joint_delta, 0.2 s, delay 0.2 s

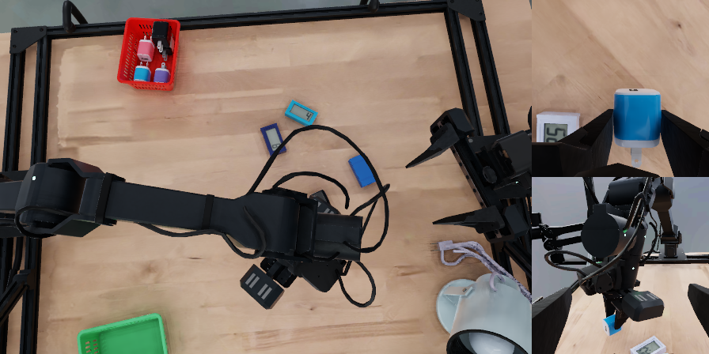R joints 16 1 2 1 -1 3, -58 -226 220, -25 97 2, 96 25 -8, 80. L joints -11 141 126 -62 11 32, -137 -50 58, -24 -16 -96, -71 70 6, 30. Camera -129 1 722, 21 -2 -98, -8 -100 0

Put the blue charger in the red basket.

L612433414522466383470
